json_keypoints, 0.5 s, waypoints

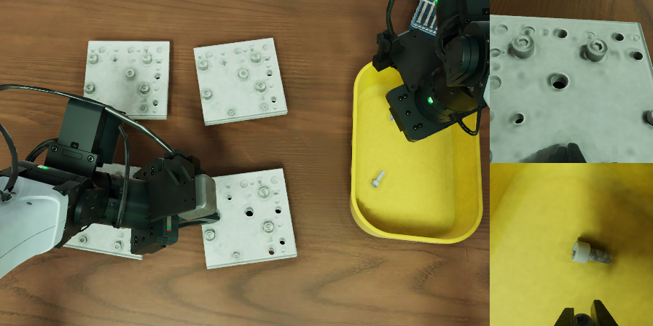R 417 -229 61, 13 4 -99, 44 -90 2, 8. L 280 39 48, -1 -80 -60, -99 -6 11, 0. Camera 142 4 712, 30 -2 -95, 0 -100 2
{"right": {"points": [402.1, -233.1, 180.3, 411.3, -216.1, 61.0, 423.6, -241.4, 61.6]}, "left": {"points": [282.2, 134.5, 120.5, 270.5, 37.9, 49.5, 290.3, 39.1, 47.4]}}

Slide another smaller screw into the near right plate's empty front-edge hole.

{"right": {"points": [363.5, -256.7, 238.4, 398.2, -301.7, 132.2, 402.2, -319.9, 143.4]}, "left": {"points": [280.8, 136.4, 112.8, 269.6, 43.4, 37.1, 289.4, 45.2, 34.7]}}
